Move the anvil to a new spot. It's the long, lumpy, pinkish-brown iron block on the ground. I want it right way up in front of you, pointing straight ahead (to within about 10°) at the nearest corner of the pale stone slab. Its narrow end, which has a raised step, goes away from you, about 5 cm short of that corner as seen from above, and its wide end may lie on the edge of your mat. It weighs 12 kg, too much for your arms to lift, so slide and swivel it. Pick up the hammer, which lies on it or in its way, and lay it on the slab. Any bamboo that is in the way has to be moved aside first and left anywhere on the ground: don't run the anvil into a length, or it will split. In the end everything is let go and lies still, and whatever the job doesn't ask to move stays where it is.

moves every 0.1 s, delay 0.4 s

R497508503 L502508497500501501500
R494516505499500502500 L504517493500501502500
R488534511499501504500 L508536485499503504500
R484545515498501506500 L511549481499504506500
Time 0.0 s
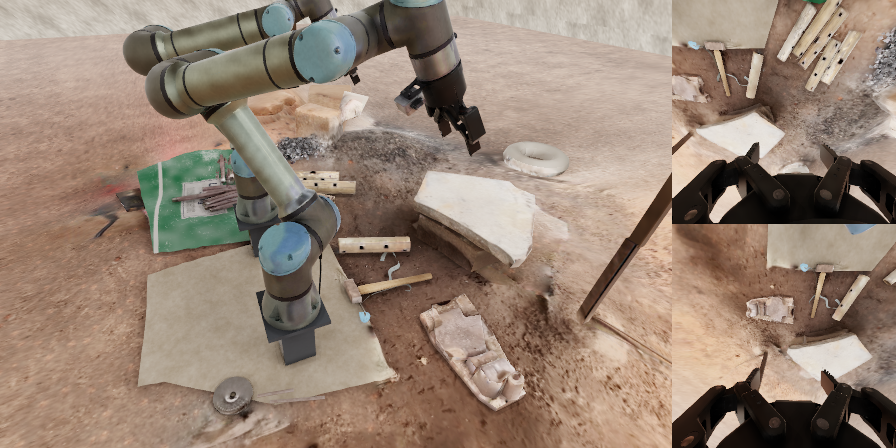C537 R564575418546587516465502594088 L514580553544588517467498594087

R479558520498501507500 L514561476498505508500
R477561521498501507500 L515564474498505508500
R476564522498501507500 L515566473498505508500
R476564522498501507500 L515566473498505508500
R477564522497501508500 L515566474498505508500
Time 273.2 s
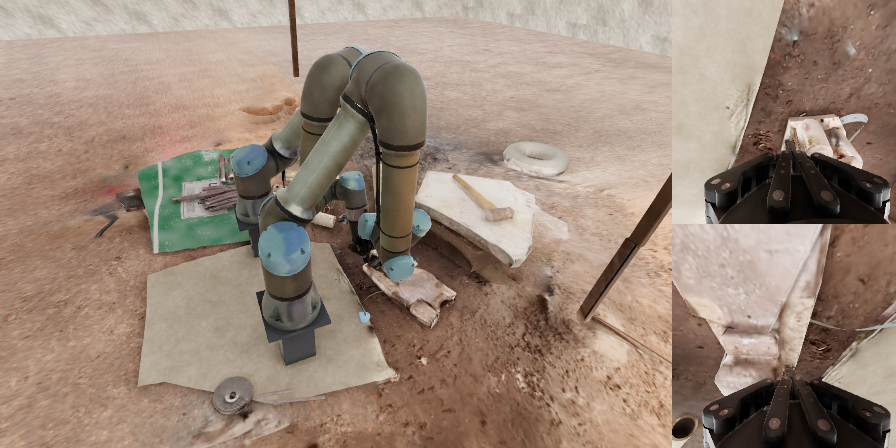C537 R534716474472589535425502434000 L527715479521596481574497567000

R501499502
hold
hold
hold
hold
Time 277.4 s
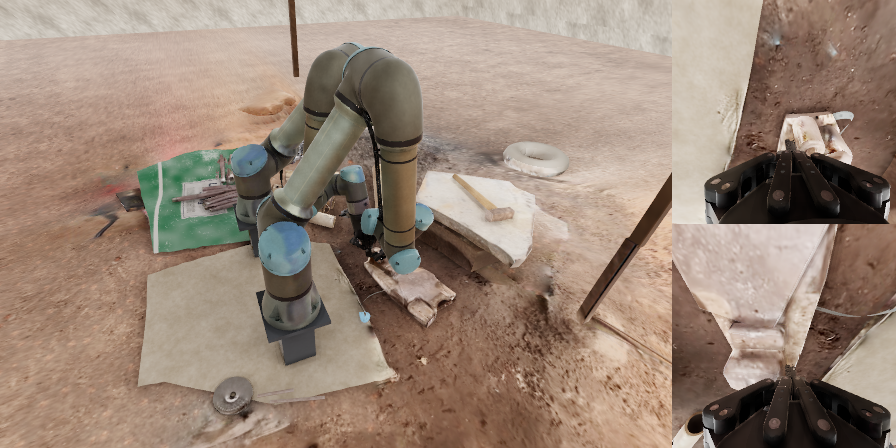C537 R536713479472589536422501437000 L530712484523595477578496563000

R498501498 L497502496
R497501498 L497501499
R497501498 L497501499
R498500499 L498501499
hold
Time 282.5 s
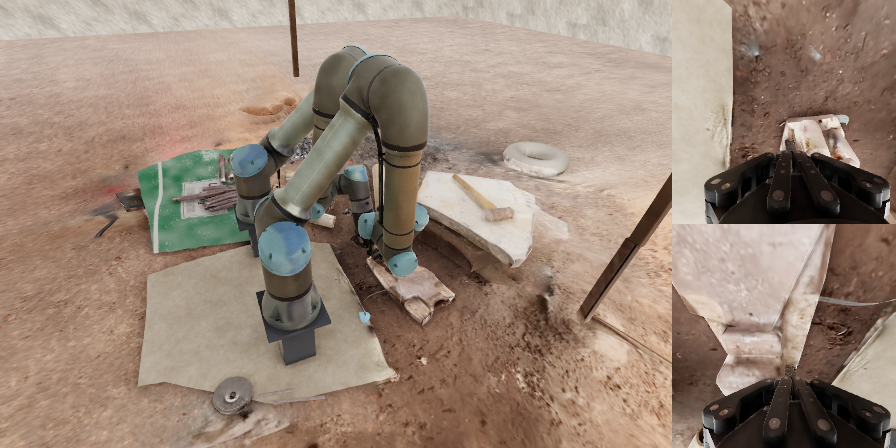C537 R537717484476590538416500446000 L531716489521595475584496555000

R506494508500502499500 L507494506
R506494508501503499500 L507494507499502498500
R507494509500503499500 L507494507499503498500
R507493509500503499500 L507494507499503498500
R507493509500502499500 L507494506500503499500
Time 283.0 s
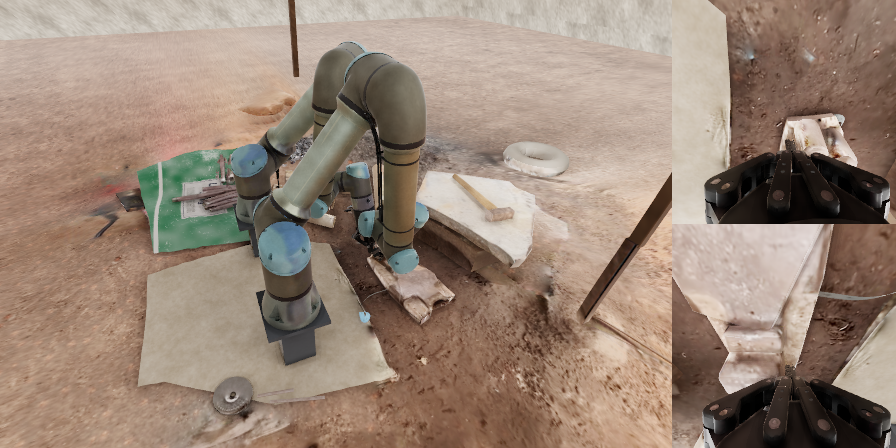C537 R538715485477590538414500448000 L532714491520594474585497552000

R500500500500500500500 L500500500500500500500
R500500500 L500500500
R496505491 L496503494
R498504495 L498501497
R498502496 L498501497
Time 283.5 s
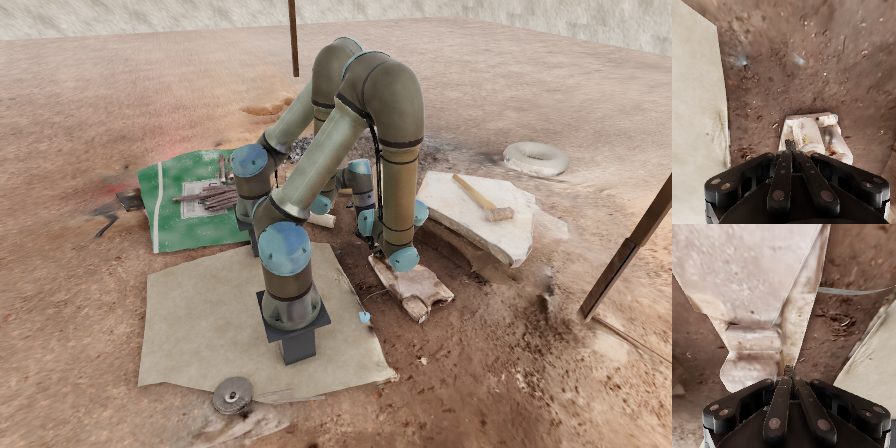C537 R539714487478590538413500451000 L533713494519594472587497549000

R499500499 L499500499
R499500499 L498500499
R499500499
hold
hold
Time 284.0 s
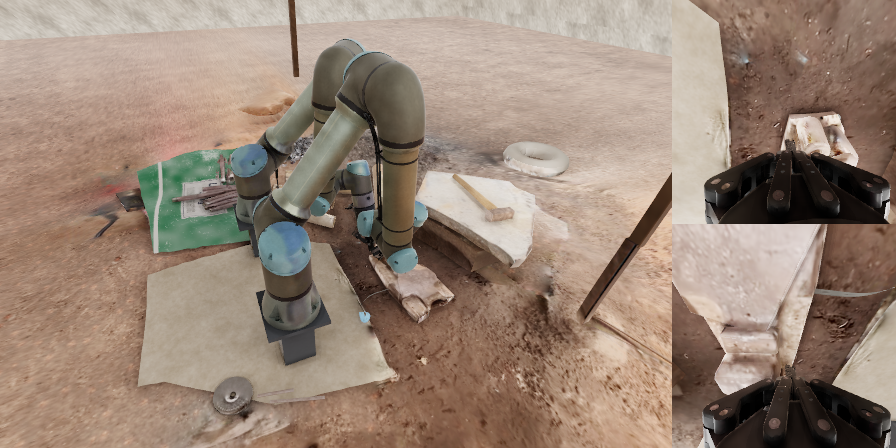C537 R538715486478590538413500450000 L532713493520594472587497550000

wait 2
R503505503501501499500 L502506501500501500500
R506510506502502499500 L504512503
R505508507 L505510503
R504502505 L504503502
R503498503 L503497501
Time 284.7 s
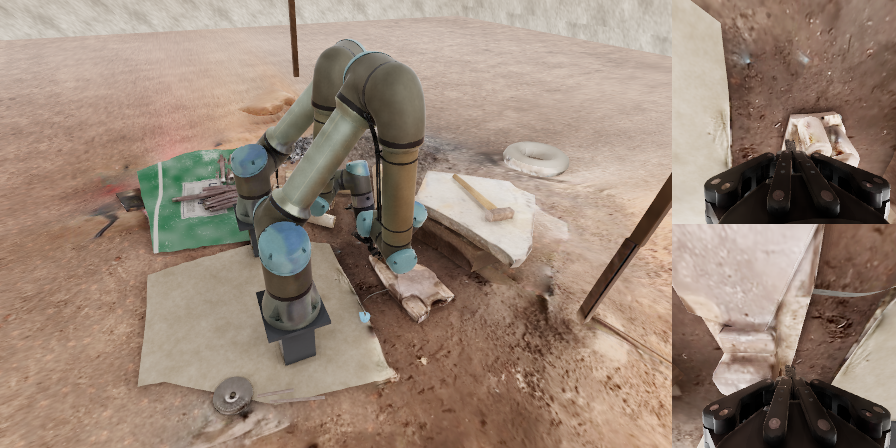C537 R537715485478590538413500451000 L532714493520594472587497550000

R503497502 L504496501
R503496502 L505495500
R504496503 L505495500
R504496505500501499500 L506494502500501499500
R505495506 L506494503
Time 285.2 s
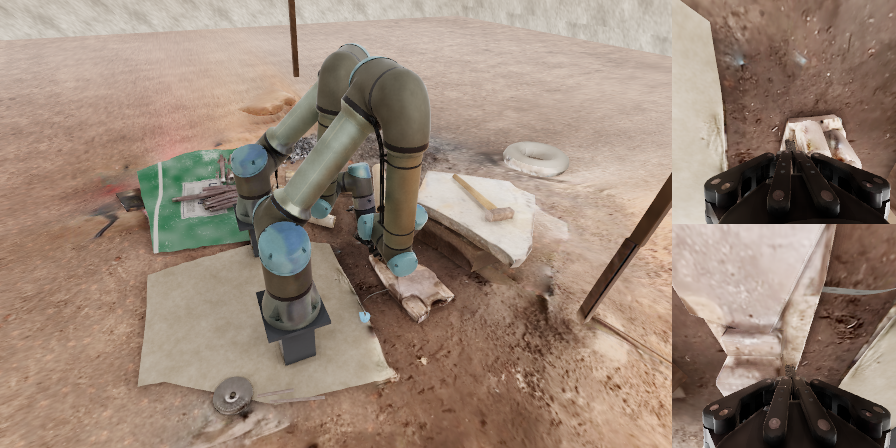C537 R539717487479589540412501452000 L533716494519594472587497549000

R506494507499502498500 L507494505500502498500
R506494507499502499500 L507494506499503498500
R507493508499503498500 L508494507499503497500
R507493508500503498500 L508494507499503498500
R507493509499503498500 L508494507500502498500
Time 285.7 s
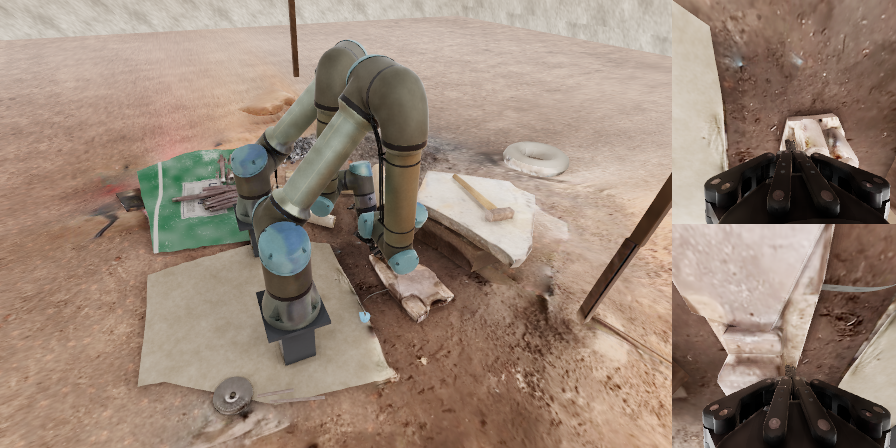C537 R539716488479590539412500453000 L534715494518594472588497548000

R506494509499503499500 L508494507499503498500
R506494509499503499500 L508494506499502497500
R500500500500500500500 L500500500500500500500
R500500500 L500500500500500500500
R497504491 L498502496
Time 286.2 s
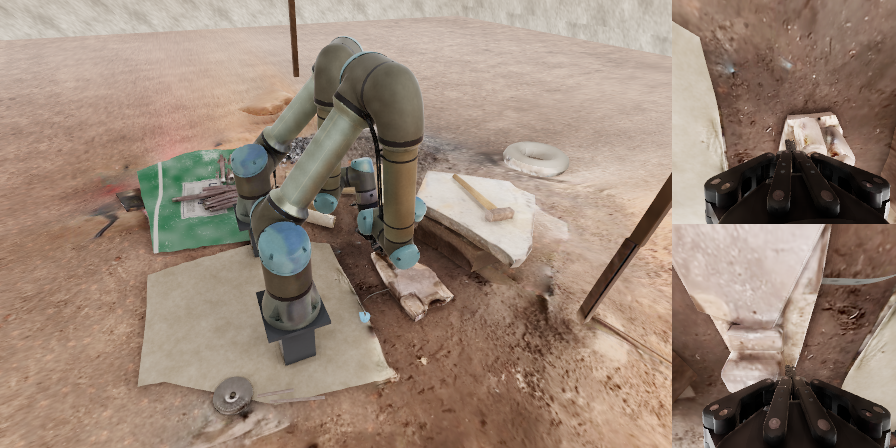C537 R541714490482591538410500457000 L535713497518594470590496544000

R497504494 L500502497
R497502497 L498501496
R498501500 L498500499
R497500499 L498500499
R498500500
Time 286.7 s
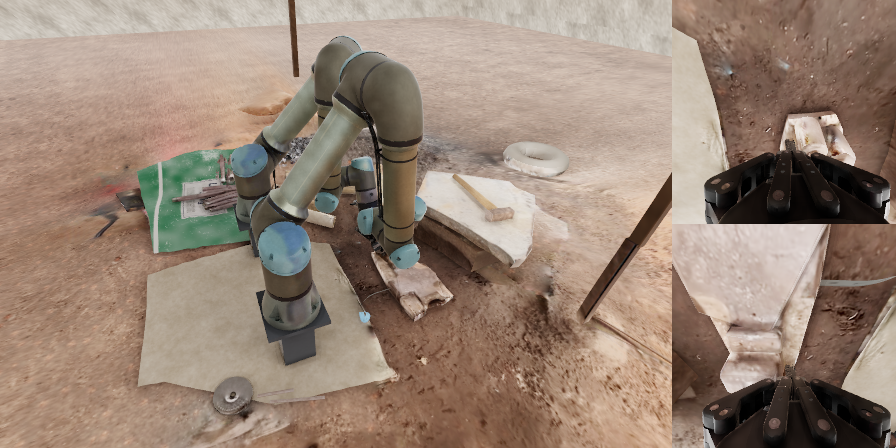C537 R541714489482591538410500457000 L535713497518593469591496542000

hold
hold
hold
hold
R502505505501501500500 L501505501501500500500
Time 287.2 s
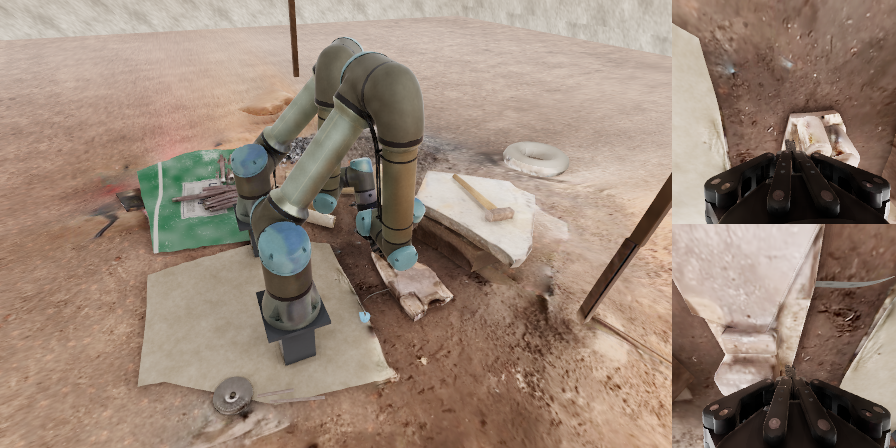C537 R540715489482591538410500457000 L534714497518593469591496542000

R504510509503502500500 L502511503502499500500
R503509508502502500500 L504509503
R502504504 L504503502
R503499501 L505497501
R503498501 L505495501
R504497502 L505495501
R505496502 L505495500
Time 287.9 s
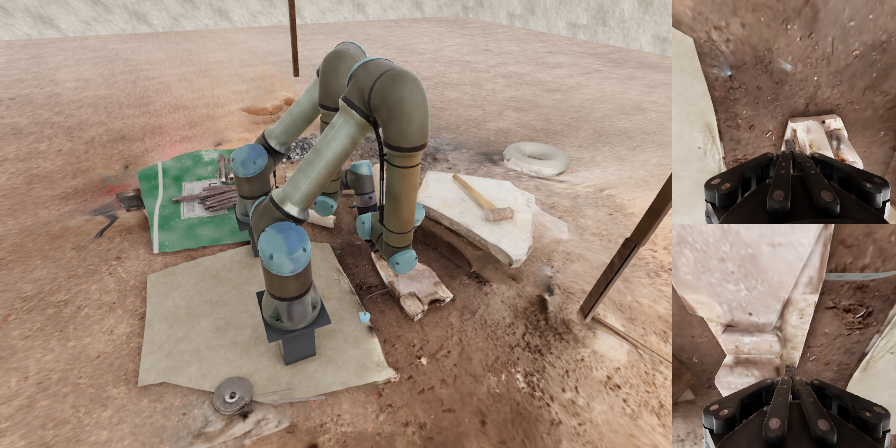C537 R541717491483590540409501458000 L535716498518594471590496543000

R506496504 L506495502500501499500
R507495505500502499500 L507494504
R508495507500503498500 L508493506499502498500
R500500500500500500500 L500500500500500500500
R500500500 L500500500
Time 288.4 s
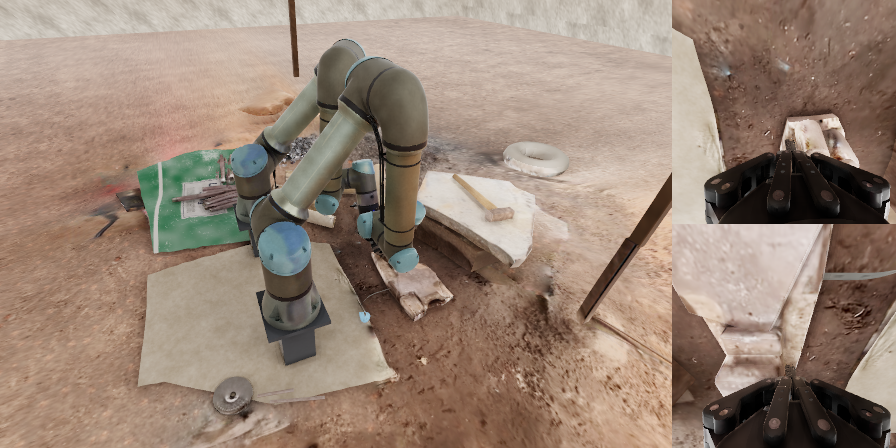C537 R541717491482590539409500458000 L536715498518594471590496543000

R497503494 L496503494
R498503497 L498501497
R496502496 L498501497
R497501499 L499500500
R497501499 L498500499
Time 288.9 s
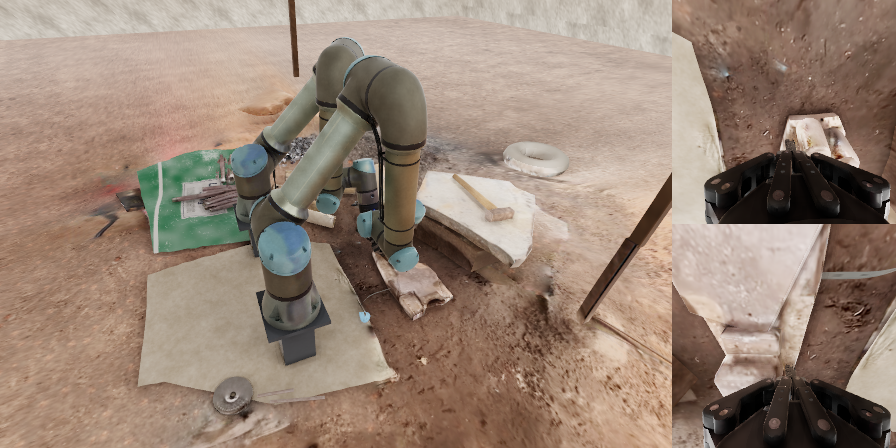C537 R541716491483590539409500459000 L536715498518594471591496542000

R498500499
R498501499
hold
hold
hold
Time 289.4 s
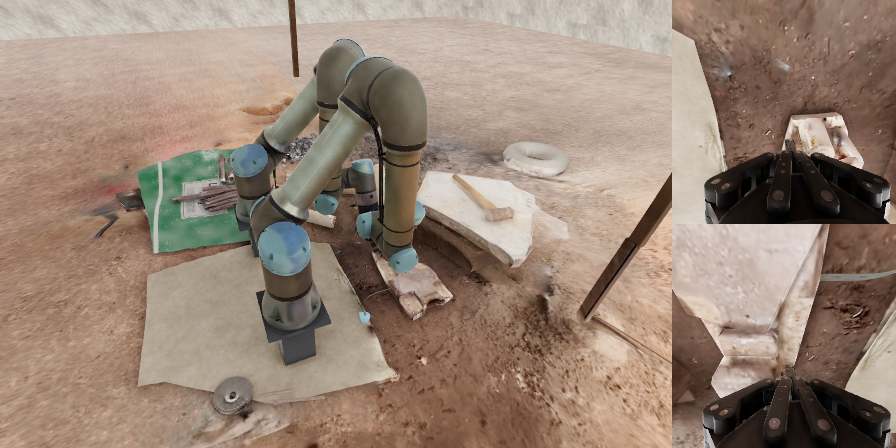C537 R540717491482590539409500459000 L535715498518594471591496542000

R502502502500501499500 L502502503499501499500
R504503505500502498500 L504504506499502499500
R505502505 L505503506
R504500503 L504500503
R503498502 L504497501
R503497502 L505496500
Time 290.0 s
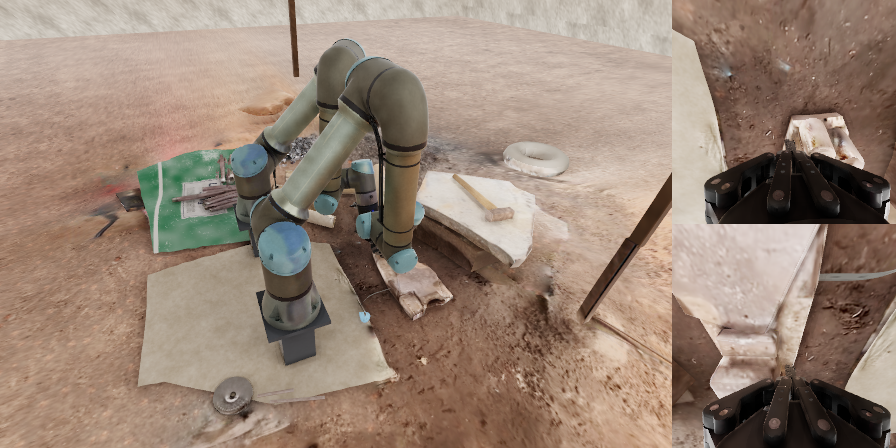C537 R540717491483590540409501459000 L535716498518594470591496542000

R504496502 L505495500
R505496502 L506494500
R505494504 L507493502500501498500
R506493505500501499500 L508493503
R507492507500502499500 L508493505499502498500
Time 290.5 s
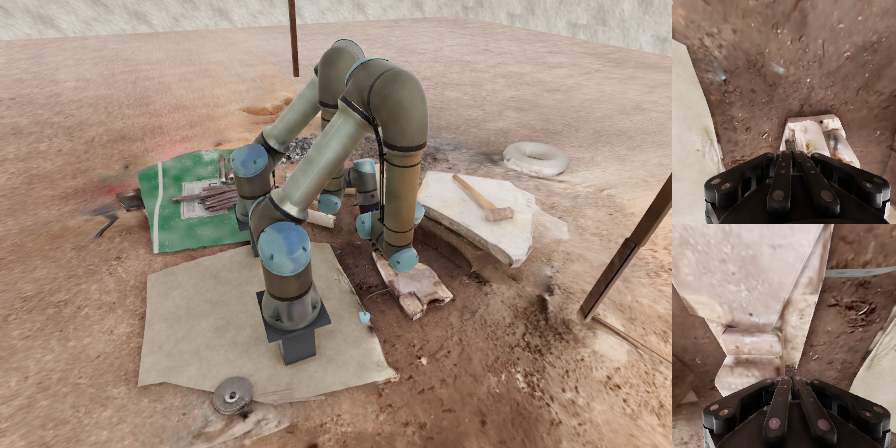C537 R542717492484590539408501460000 L536716499517594470591496541000

R500500500500500500500 L500500500500500500500
R500500500500500500500 L500500500
R496505495 L494506493
R497503497 L497503497
R497502497 L497502497
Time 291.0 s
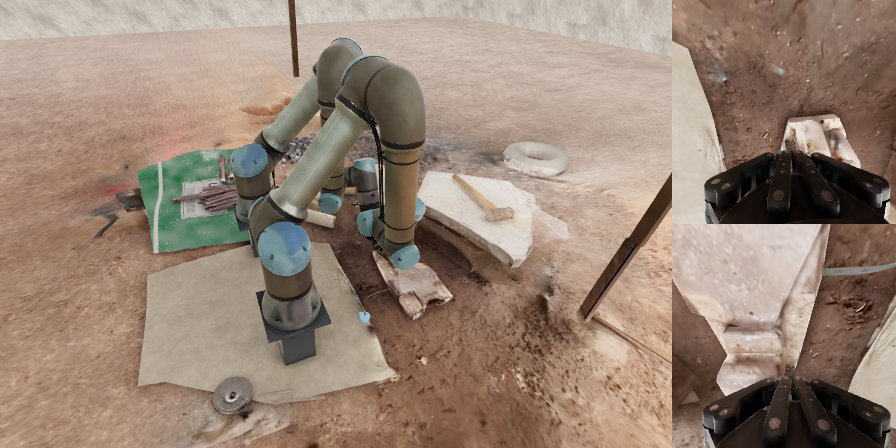C537 R542716493484591539408500462000 L537715500517594469592497539000

R498500498 L498500499
R498500498 L498500499
hold
hold
hold
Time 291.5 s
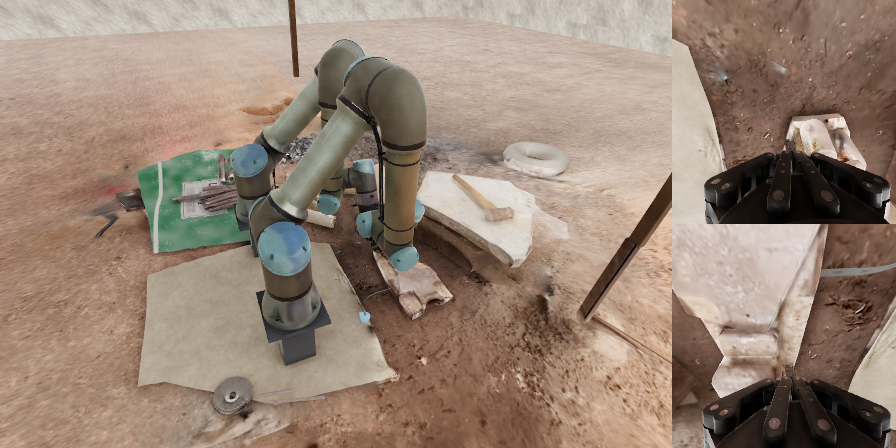C537 R541717492483591539408500461000 L535716499517594470592496540000

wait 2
R502501503 L503500503
R504502506501501499500 L506500506500501498500
R504502506 L507499506
R503500504 L505498503
R502498503 L504497501
R503497503 L505496500
R502498502 L504496500
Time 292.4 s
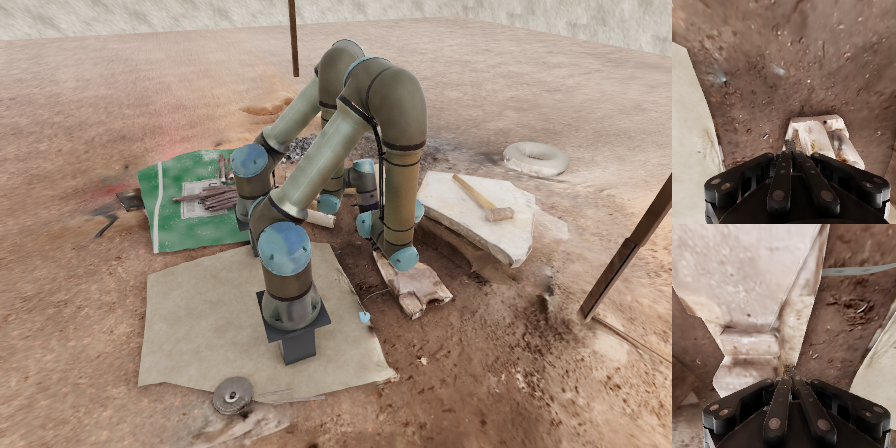C537 R542717493484591539407501462000 L536716500518594470592495539000

R503498502 L502497500
R503499502 L502498500
R503499502 L502499500
R503499502 L502499500
R503499502 L502499500
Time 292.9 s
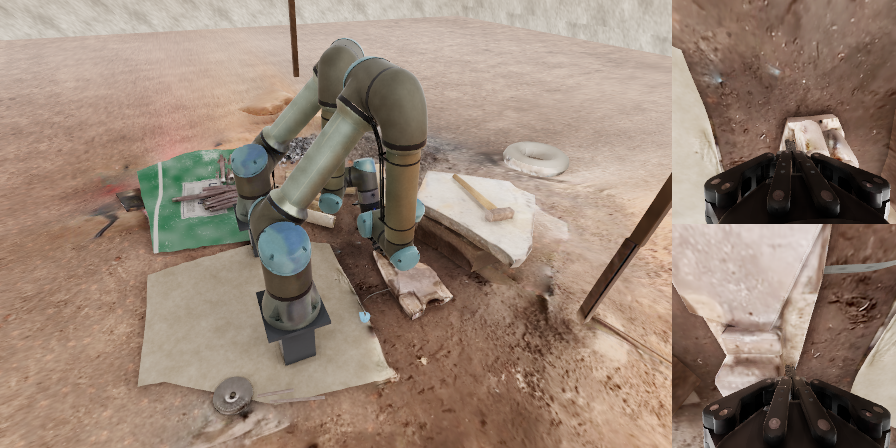C537 R542717493484591539407500462000 L537716501518594470592495539000

R503499502 L502499500
R503499502 L502499500
R503499502 L502499500
R503499502 L502499500
R503499502 L502499500
R503499502 L502499500
R503499502 L502499500
R504497503 L504496501
R506495505500501499500 L507494503499502500500
R507493507500502499500 L508493505
R508493509500503498500 L509493507499503499500
R507493508500503499500 L509493506500503498500
R508493509500503499500 L509493507500503498500
R500500500500500500500 L500500500500500500500
R500500500 L500500500500500500500
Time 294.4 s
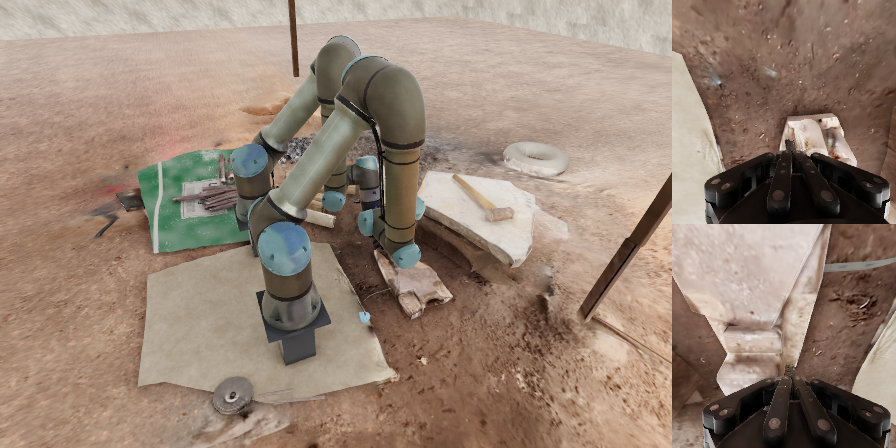C537 R543716494485591539407500464000 L538714502516593468593496537000

R496505493 L495504494
R497504497 L497504495
R496503497 L496503497
R497501499 L497501500
R497501499 L497501499
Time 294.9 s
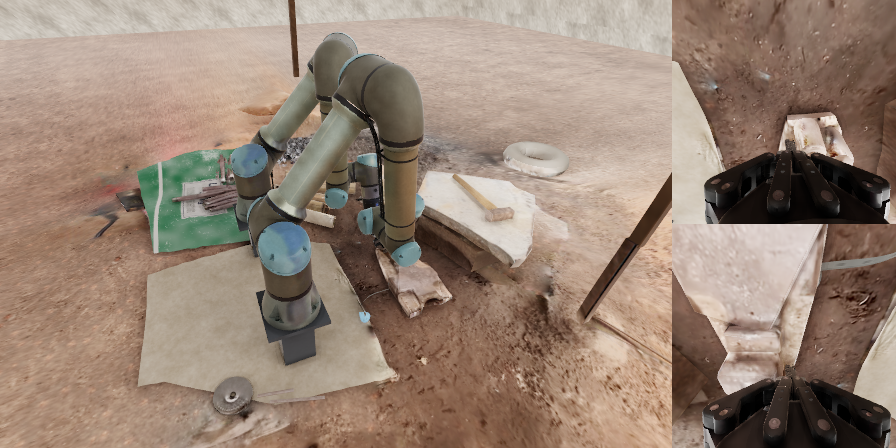C537 R544715495486591539406500466000 L539713503516593468594496535000

R498500500 L497501499
L498501499
L498501500
hold
hold
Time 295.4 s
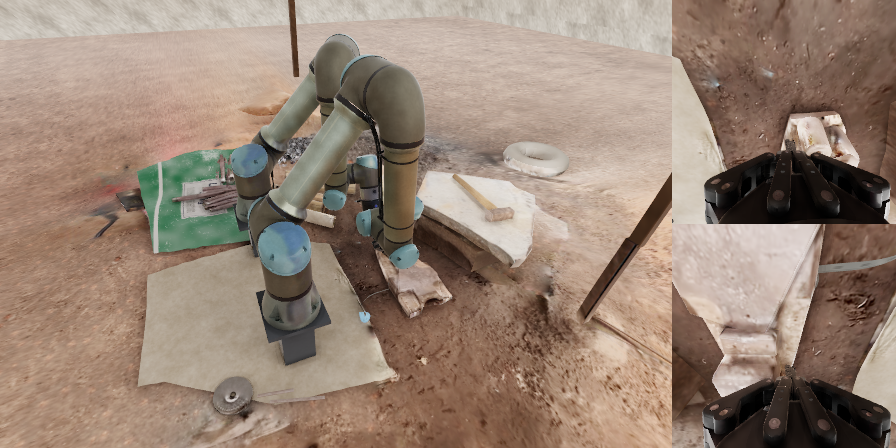C537 R543716494486591539406500465000 L538714502516593468594496535000

hold
R501504503501501500500 L501505502
R503507505 L503510503501500499500
R504506505 L505508503
R504502504 L504502502
R504499502 L505496501
R504498502 L505495501
R504497502 L506494500
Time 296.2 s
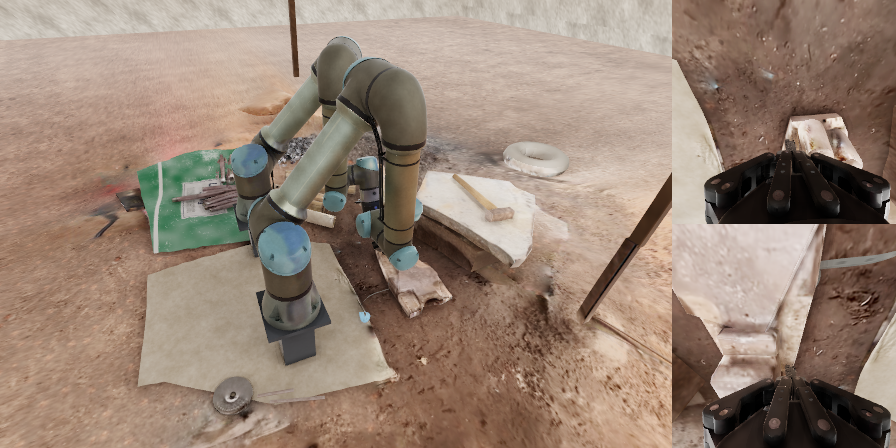C537 R543717495486591540406501466000 L538716502516593468594496535000

R504496502 L505495500
R505496503500501499500 L506494502
R506495504 L507494503499502499500
R507494506500503498500 L509493505
R508493507500503499500 L510493506499503498500
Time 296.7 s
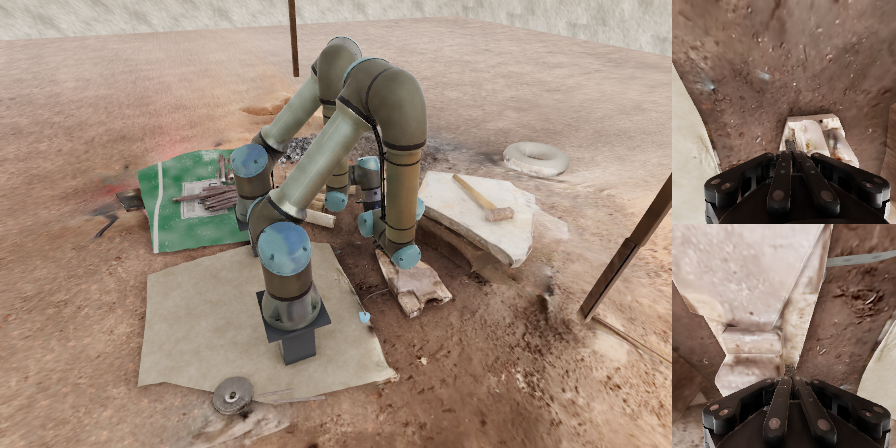C537 R544717496486591540406500466000 L539715503516594469594495535000

R509492508500504499500 L510492507500503498500
R500500500500500500500 L500500500500500500500
R500500500 L500500500500500500500
R495506492 L496504495
R497505495 L498501497
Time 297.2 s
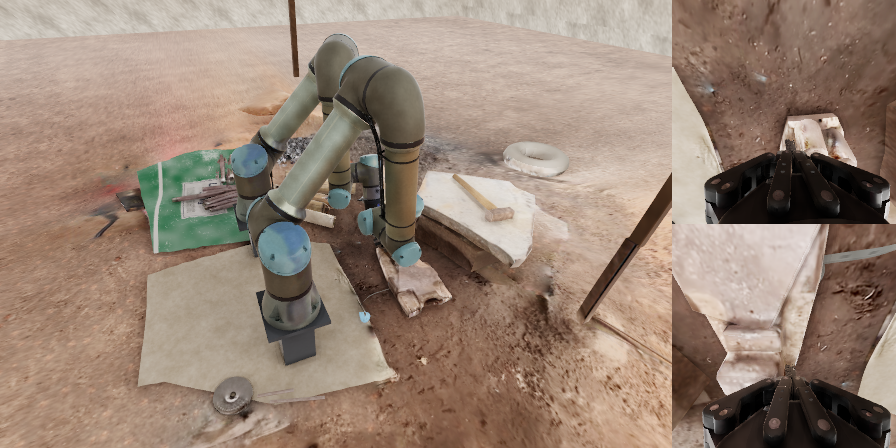C537 R544715496487591539405500468000 L540714504514593467595497532000

R498503497 L499501497
R499501499 L499500500
R498501499 L498500499
R498501499 L498499499
hold
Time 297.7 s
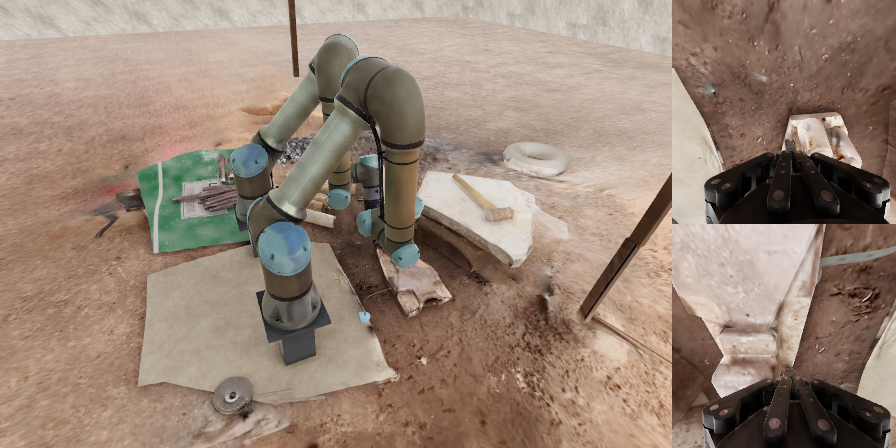C537 R544716496487591539405500468000 L539715504514593467595497531000

hold
hold
hold
hold
hold
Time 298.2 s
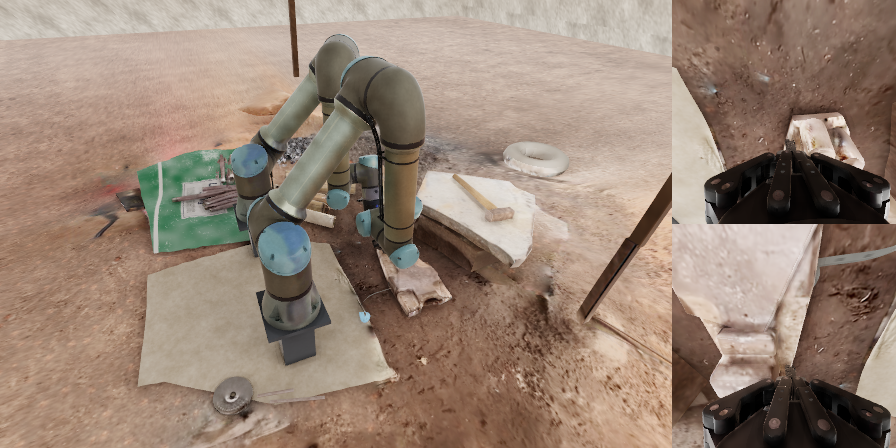C537 R543716495487591539405500468000 L539715503514593467595497531000

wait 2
R502502503 L502503502500499499500
R505505506501501499500 L505506504501499498500
R506503506 L505505504
R505500504 L504501502
R504497502 L503498501
R504496502 L504497501
R502497501 L503498501
R502498501 L502499500
R501499501 L502499500
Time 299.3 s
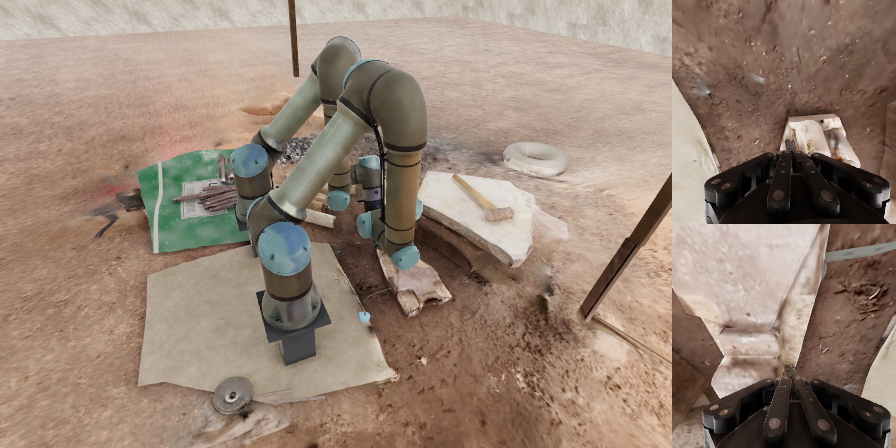C537 R545717497488591540405501469000 L540715504516593468595495532000

R501499501 L502499500
R501499501 L502499500
R501499501 L502499500
R501499501 L502499500
R501499501 L502499500
L502499500
L502499500
L502499500
L502499500
L502499500
R504497502 L505496502
R506495504500501500500 L509494503499501499500
R507494506500502500500 L510493505499502499500
R500500500500500500500 L500500500500500500500
R500500500500500500500 L500500500
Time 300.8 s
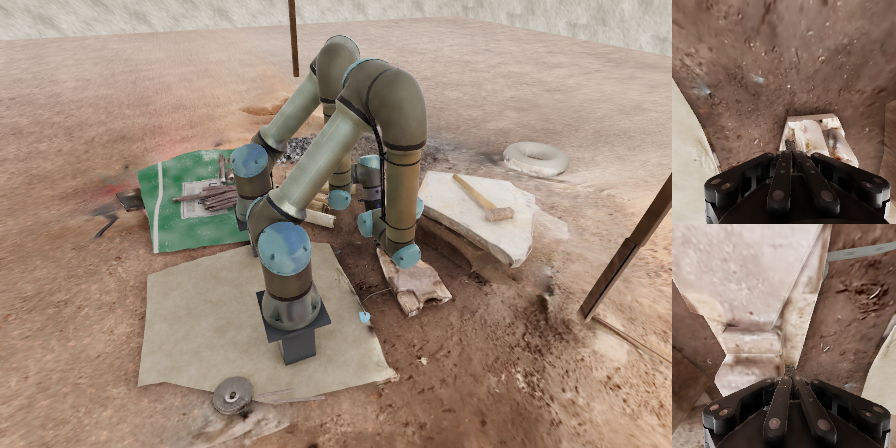C537 R545717497488591540405501469000 L541715505515593468595495532000

R498503497
R497504498 L496501499
R498503497
R498502498 L498501499
R496501498 L497501499
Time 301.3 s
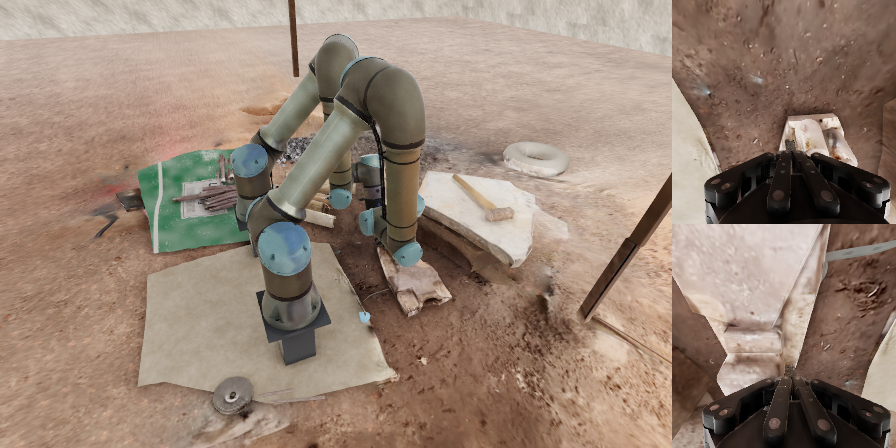C537 R546716497487591540405500470000 L541714505515593468595495532000

R496501498 L497501499
R496501499 L498501500
R498501499
R498501499
R498501499
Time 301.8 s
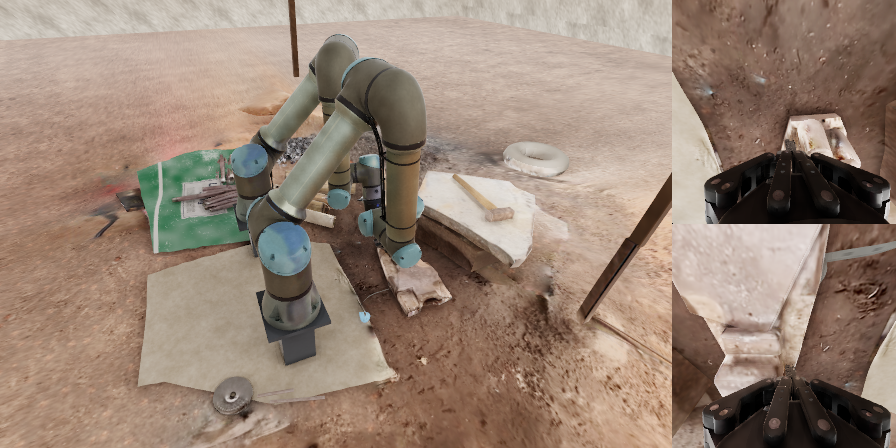C537 R545716497488591540405500470000 L540715505515593468595496532000

R498501499
hold
hold
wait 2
R501502501 L502501500
R502503501500501499500 L504503500500501499500
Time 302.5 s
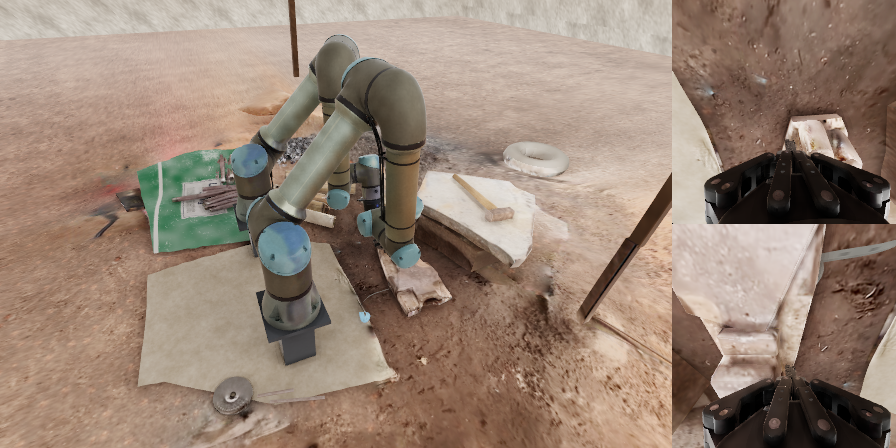C537 R544717497487591539405500470000 L539715505515593467595496532000

R503502502 L506502500
R503500502 L505500501
R503498502 L505497501
R504497502 L505496501
R504496502 L506494501
R505496502 L505494501
R505495503 L506494502
R506494504 L507494503500501499500
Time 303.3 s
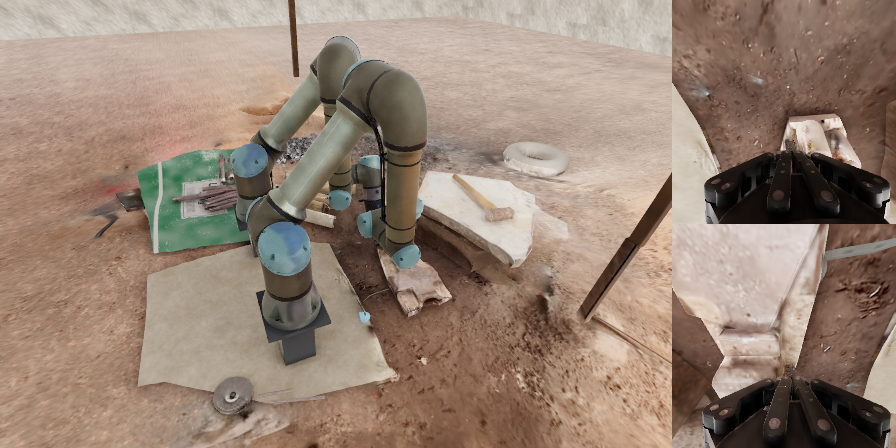C537 R545717497488591540404500471000 L541715505515593467595495531000

R507493506500502499500 L508494505500502498500
R508492507500503498500 L510493506500502498500
R509492508500503498500 L510493506500502498500
R510492508500502498500 L511492506500502498500
R510492508500503498500 L511492506500503498500
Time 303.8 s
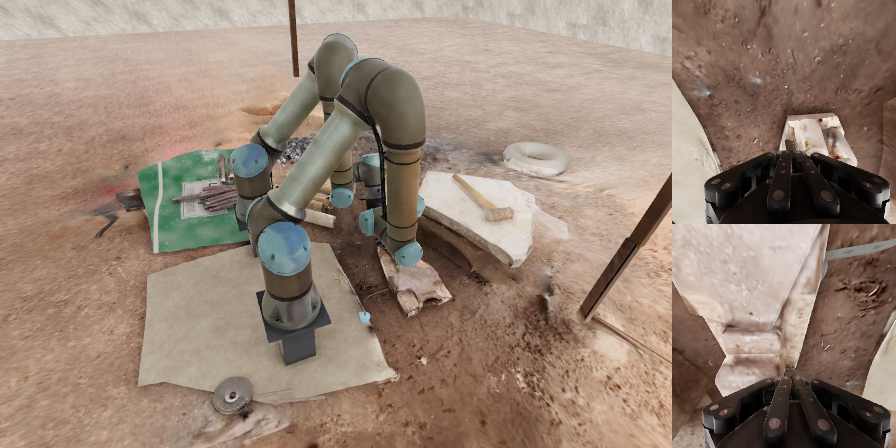C537 R546716498487591539404499471000 L541714505514593467595496530000

R510492508499503498500 L511493506499503498500
R500500500500500500500 L500500500500500500500
R500500500500500500500 L500500500500500500500
R497504495 L502501499
R498503497 L498502498
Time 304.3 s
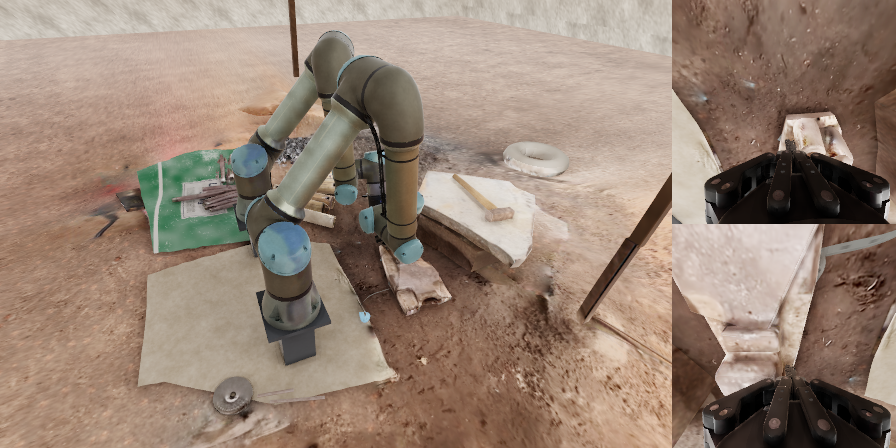C537 R547715499489592539403499475000 L543712507513593466597496526000

R497502497 L498501497
R498500500 L498500500
R498500500 L498500500
R499500500 L499499500
hold
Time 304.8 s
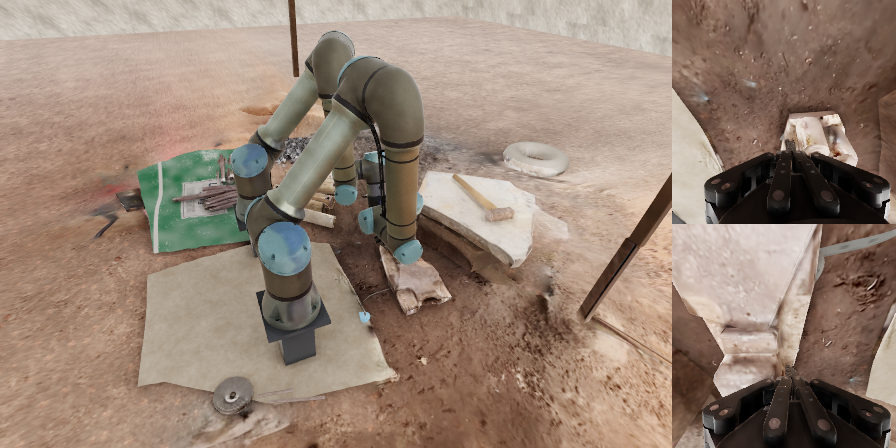C537 R546715499489592539403499475000 L543713507512593465597496525000

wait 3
R501503501501499499500 L502505500501499499500
R503507502502499498500 L504511500501498498500
R504506502 L504510500
R504502501 L503504501
R505497502 L504498501
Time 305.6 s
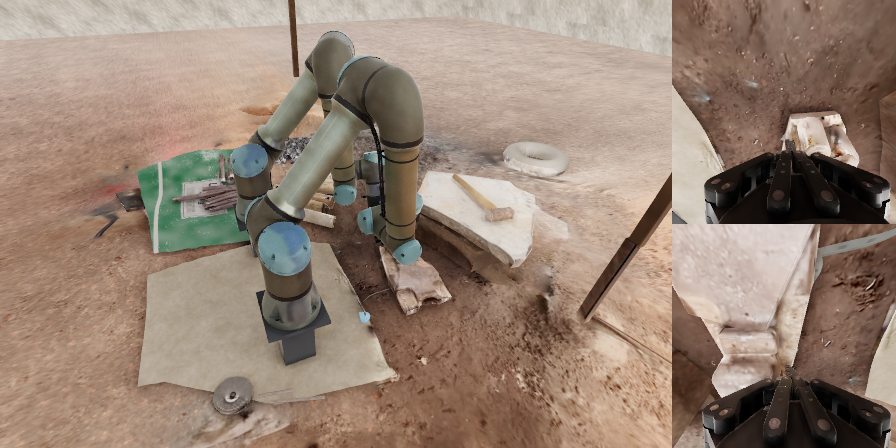C537 R546715498489592539403499475000 L542713507513593465597496525000

R505496502 L505496501
R505495502 L505495501
R504496502 L506494501
R506495503 L507494503
R507493505500502500500 L509493504500502498500
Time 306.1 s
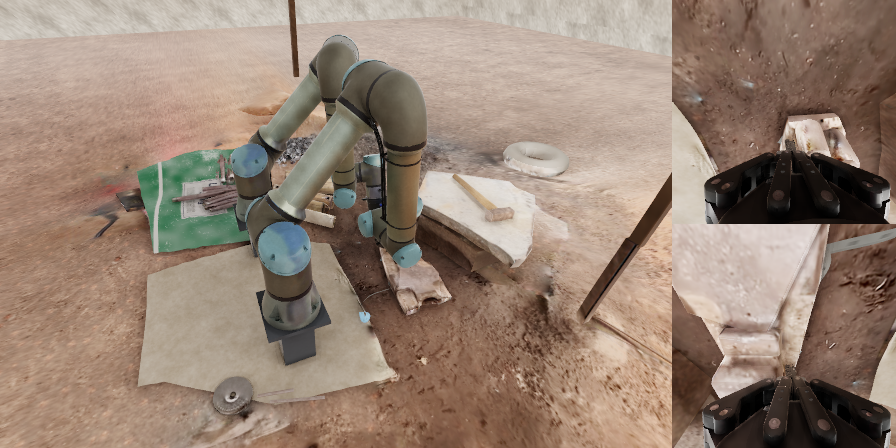C537 R547717499490591540403501474000 L543715507514593466596495527000

R509492507500503499500 L511493506499503498500
R509491508499503499500 L511492506499503498500
R509492507499502498500 L511493506499502498500
R509492506 L510493505
R500500500500500500500 L500500500500500500500
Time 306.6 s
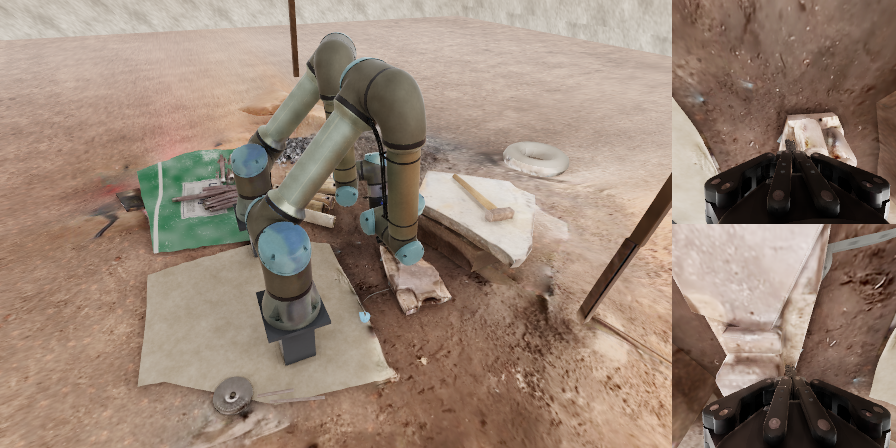C537 R548716500489591539403499475000 L544714508513593466597496525000

L500500500
R495504496 L492506493
R498502497 L498503498
R497502498 L497502498
R498500499 L498501500
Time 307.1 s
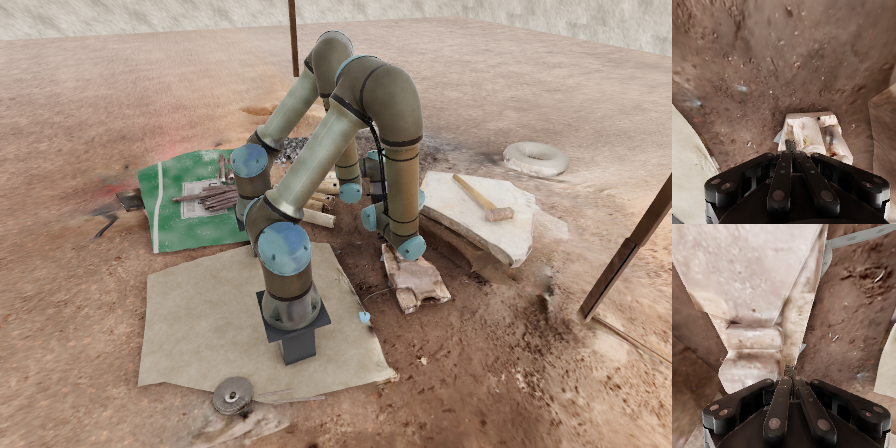C537 R549714501490592538403499477000 L545713509513593465597496524000

R498500500 L498501500
R498500500 L498500500
hold
hold
hold
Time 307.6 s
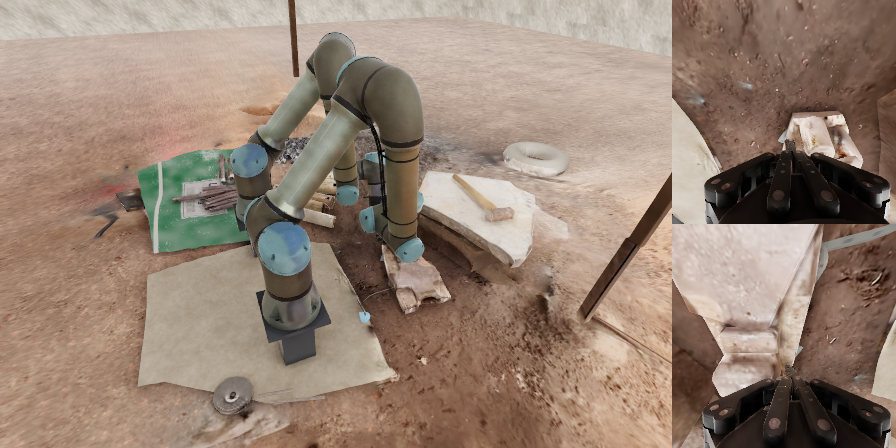C537 R547715500490592538403499477000 L543714507512593465597496524000

hold
R499488497
R497476493
R507472478498501498500 L498488501
R518477465495502496500 L496476502
R532492451493502494500 L498462499501500500500
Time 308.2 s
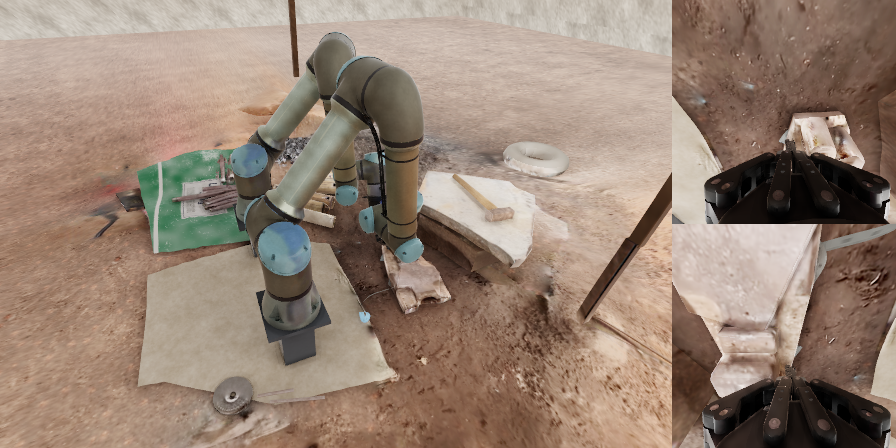C537 R547715500490592538403499477000 L543714507512593465597496524000

R538501446492502493500 L503458495503500500500
R542510442492502493500 L522469477509500499500
R542510442491502493500 L538484464515501499500
R541510442491502493500 L552499454518501498500
R542509442491502493500 L554502455519500498500
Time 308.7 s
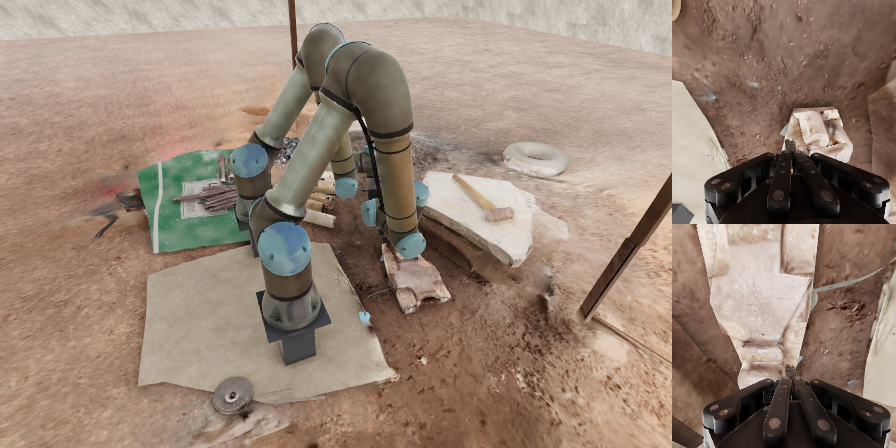C537 R554707487495594533402503479000 L542705507513593466597496524000

R549506450495502496500 L555511457514500499500
R556503458499501499500 L556516459509501501500
R560498478507501506500 L556525464503501502500
R559495491513500512500 L556529466502501502500
R547500502513500512500 L554531469502501502500
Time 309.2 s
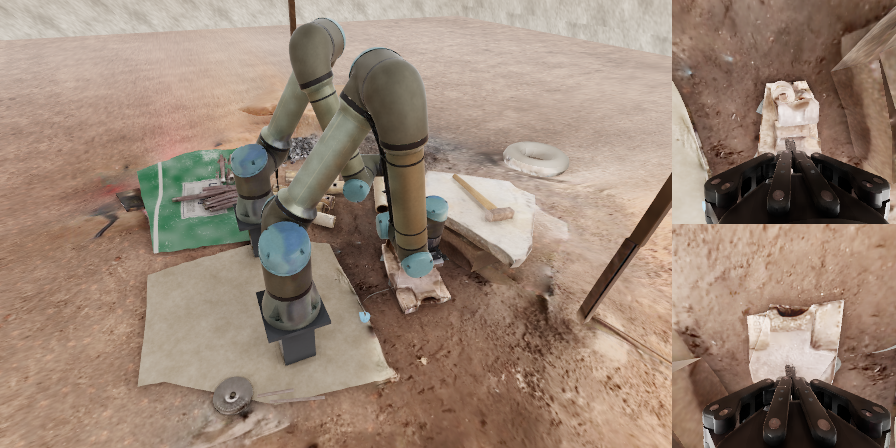C537 R573711461507598520402510481000 L561699491515598488597488522000

R535508501510500509500 L552530470502501502500
R518518501505500504500 L539529478
R513521500502500502500 L528528485500501502500
R504524500 L515527493
R504524500 L510525495
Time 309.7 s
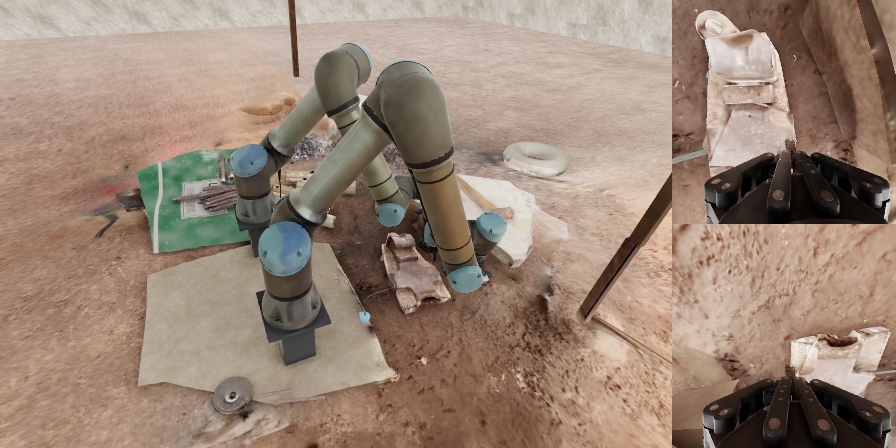C537 R597711453496595532402501483000 L587710474513599494597489519000

R502522499 L504524500
R502521499 L503522500
R501512499 L501515501
R501506500 L501507500
L500502500
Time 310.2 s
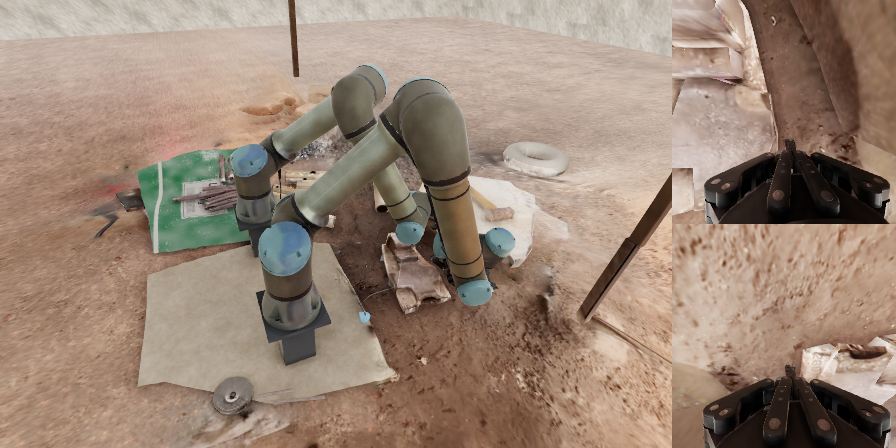C537 R601720454493593535402499483000 L598721469511599495598490518000

hold
L499502501
L499502501
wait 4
R497502499 L498502499
R494503498 L496504498
R493503498 L495503498
R495501499 L496501499
R496501499 L497500499
R496501499 L498498498
